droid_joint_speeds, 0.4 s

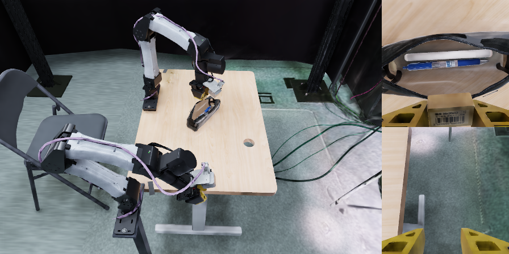R joints -1 50 33 -29 0 0, 265 -312 140, 69 0 -72, -1 -100 -1, 29. L joints -25 88 71 -66 2 14, 262 186 135, 9 -8 -99, -62 -78 1, 31. Camera 241 -775 953, -2 68 -73, 100 4 0

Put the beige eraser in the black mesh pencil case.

[0.00, 0.00, 0.00, 0.00, 0.00, 0.00, 0.69, -0.03, 0.20, 0.04, 0.00, -0.04, -0.07, 1.00]
